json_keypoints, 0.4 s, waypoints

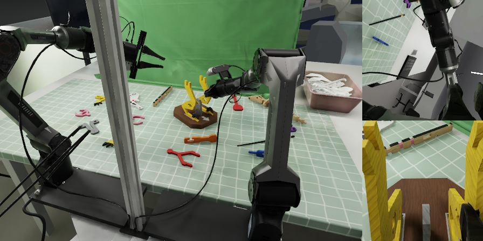R 474 -60 117, 50 70 -51, 81 -58 0, 8. L 272 66 296, 33 -89 -32, 43 -16 89, 19. Camera -390 -207 531, 81 25 -54, 29 -96 0
{"right": {"points": [413.9, -143.8, 177.9, 463.0, -51.8, 117.0, 485.6, -68.0, 117.1]}, "left": {"points": [232.0, 172.3, 334.8, 280.3, 62.7, 313.7, 263.5, 69.1, 278.7]}}

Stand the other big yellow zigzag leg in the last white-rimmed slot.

{"right": {"points": [414.4, -146.7, 177.3, 466.0, -56.4, 116.8, 482.3, -67.9, 116.7]}, "left": {"points": [232.0, 172.2, 334.8, 280.6, 62.5, 314.3, 263.2, 69.1, 278.2]}}
